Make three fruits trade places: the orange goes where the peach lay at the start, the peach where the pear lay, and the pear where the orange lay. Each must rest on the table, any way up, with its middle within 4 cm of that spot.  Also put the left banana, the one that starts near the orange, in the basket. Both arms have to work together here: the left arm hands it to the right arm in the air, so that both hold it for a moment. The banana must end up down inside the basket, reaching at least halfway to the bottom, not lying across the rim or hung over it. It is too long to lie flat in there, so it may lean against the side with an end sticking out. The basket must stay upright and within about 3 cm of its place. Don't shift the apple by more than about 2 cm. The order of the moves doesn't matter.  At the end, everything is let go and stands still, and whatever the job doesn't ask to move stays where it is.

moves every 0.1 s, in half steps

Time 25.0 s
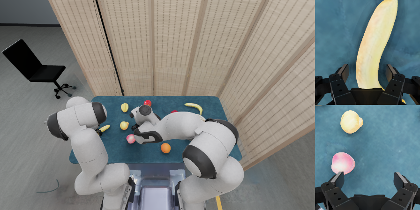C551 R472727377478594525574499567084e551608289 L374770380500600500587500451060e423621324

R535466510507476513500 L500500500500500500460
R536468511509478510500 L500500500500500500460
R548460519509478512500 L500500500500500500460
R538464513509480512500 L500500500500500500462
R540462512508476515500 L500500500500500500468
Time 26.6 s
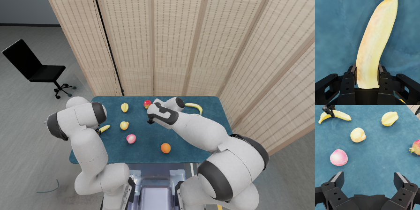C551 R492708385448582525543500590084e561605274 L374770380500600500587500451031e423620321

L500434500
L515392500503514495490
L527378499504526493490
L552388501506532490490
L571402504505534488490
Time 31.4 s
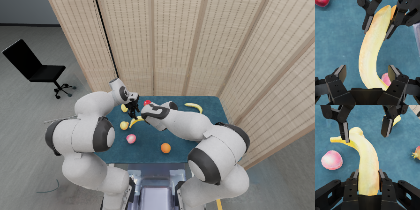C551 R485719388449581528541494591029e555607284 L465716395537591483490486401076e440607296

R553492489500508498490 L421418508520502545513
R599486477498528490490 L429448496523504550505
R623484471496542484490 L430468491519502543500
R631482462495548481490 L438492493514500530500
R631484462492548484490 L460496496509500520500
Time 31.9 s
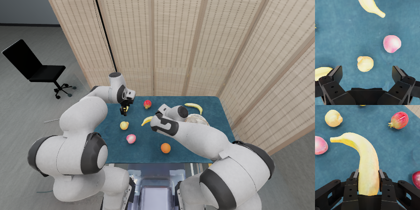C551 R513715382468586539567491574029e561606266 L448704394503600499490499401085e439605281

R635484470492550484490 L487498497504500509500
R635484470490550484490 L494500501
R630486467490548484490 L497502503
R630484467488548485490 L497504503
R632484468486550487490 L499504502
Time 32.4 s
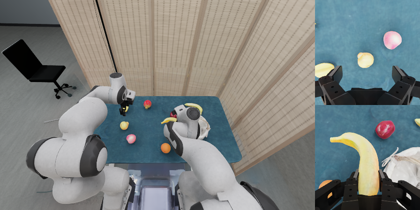C551 R548711375497592539592487538029e552612243 L447703394500600500490500400085e439605279

R632484468484550487490 L499504502
R632486468485548489490
R630486469483548492490
R621504479484546494490
R611520490484542494490
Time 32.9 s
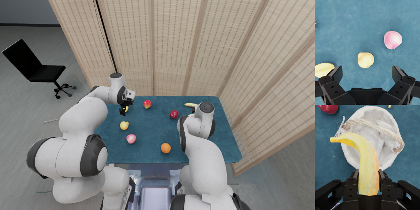C551 R582710367518596522598483497029e541614245 L446704394500600500490500400085e439605280

R585560511488532495490
R566586524491524496490
R538602536496512499490
R524600539
R514582538
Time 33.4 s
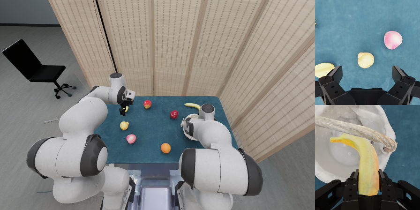C551 R594732374521597513597481484029e551607273 L446704394500600500490500400085e439605280

R512572530
R510550524
R509540518
R505522511
R501512506
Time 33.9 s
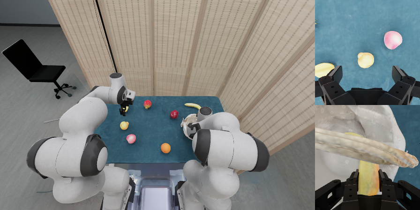C551 R596743378521597514597481484029e562607287 L446704394500600500490500400085e439605280

R500504502502500500530
R500504500502500500530
R500504500500500500530
R500504500500500500522
R500502502500502500513
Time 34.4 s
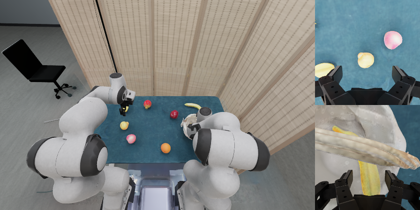C551 R596743378522597514597480484057e563607288 L446704394500600500490500400085e439605280

hold
hold
hold
R495470489
R490440478
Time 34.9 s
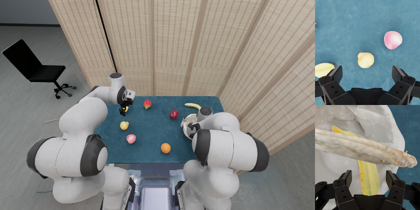C551 R596741377522597514597481484059e560607284 L446704394500600500490500400085e439605280

R482400461500498498526
R478388454500498500526
R483402457499500502523
R489416464499500502513
R490444476
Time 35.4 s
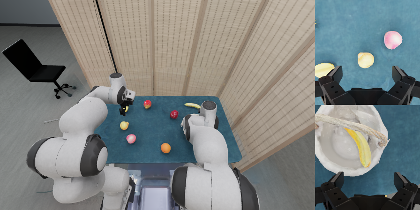C551 R592716368523596514597480484085e542610258 L446704394500600500490500400085e439605280

R492458484
R494482491
R497496497
hold
hold
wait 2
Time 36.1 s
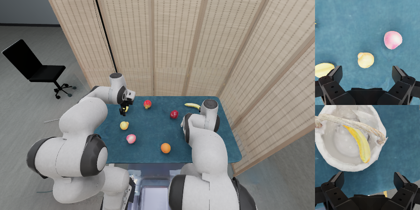C551 R592712367522597513597480484084e540612253 L446704394500600500490500400085e439605280

hold
hold
hold
hold
hold
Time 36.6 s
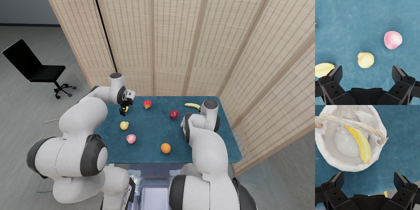C551 R591712367522597514597480485084e541612253 L446704394500600500490500400085e439605280

hold
hold
hold
hold
hold
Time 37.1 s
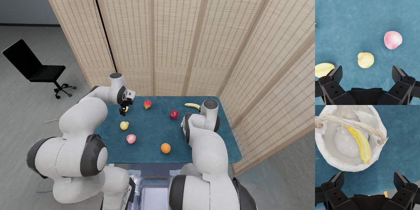C551 R591712367522597514597480485084e541612253 L446704394500600500490500400085e439605280

done
